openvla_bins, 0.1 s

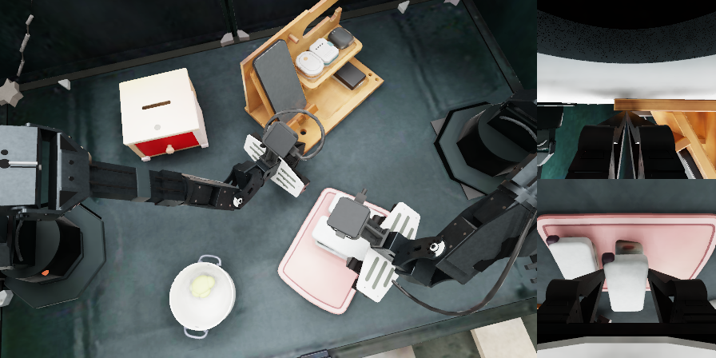R 159 121 583, -27 13 95, -53 81 -26, 46. L 70 -69 697, 67 -48 57, -70 -66 26, 0. Camera 665, -5 -32 -95

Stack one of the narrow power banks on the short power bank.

132 120 129 128 129 130 165 128 128 128 128 128 128 0
